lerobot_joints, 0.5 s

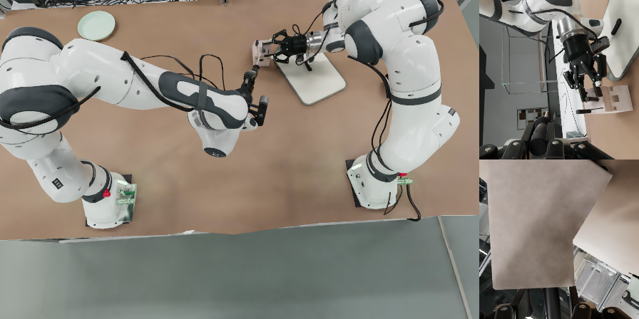R joints 35 41 -25 -114 109 90 -3, 542 -151 128, 1 99 -15, -83 -7 -55, 45. L joints -57 14 -22 -128 117 116 -53, 314 -73 278, 90 -42 -16, -15 6 -99, 16. Camera -286 18 1078, 33 -2 -94, -7 -100 0
{"right_j1.pos": 34.9, "right_j2.pos": 41.5, "right_j3.pos": -25.0, "right_j4.pos": -114.5, "right_j5.pos": 109.2, "right_j6.pos": 90.1, "right_j7.pos": -2.9, "right_grip.pos": 51, "left_j1.pos": -56.6, "left_j2.pos": 13.9, "left_j3.pos": -22.1, "left_j4.pos": -128.5, "left_j5.pos": 117.4, "left_j6.pos": 115.7, "left_j7.pos": -52.5, "left_grip.pos": 18}

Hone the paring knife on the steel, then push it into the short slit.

{"right_j1.pos": 35.7, "right_j2.pos": 37.7, "right_j3.pos": -28.7, "right_j4.pos": -117.0, "right_j5.pos": 103.6, "right_j6.pos": 89.9, "right_j7.pos": -3.5, "right_grip.pos": 50, "left_j1.pos": -56.6, "left_j2.pos": 13.9, "left_j3.pos": -22.1, "left_j4.pos": -128.5, "left_j5.pos": 117.4, "left_j6.pos": 115.7, "left_j7.pos": -52.5, "left_grip.pos": 0}
